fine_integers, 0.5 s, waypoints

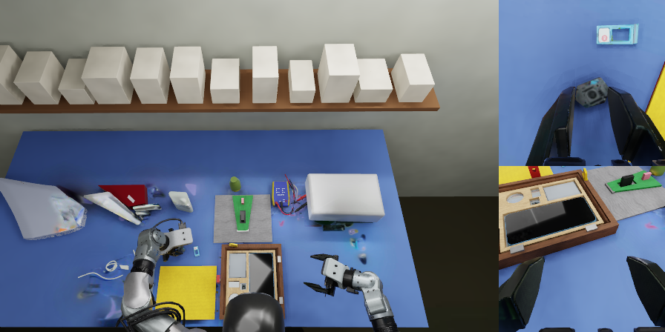R 226 -156 94, 26 82 -50, 95 -31 -1, 75. L 295 264 14, 7 -32 -94, -96 -27 2, 27. Camera 49 15 1095, 46 2 -89, 4 -100 -1
22606,-15589,9353,-18678,-13492,-10606,7465,29515,26375,1357,23128,-17477,3718,2718

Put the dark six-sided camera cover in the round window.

22600,-15579,9345,-18687,-13488,-10589,7522,27678,23840,8295,21217,-19385,3489,0
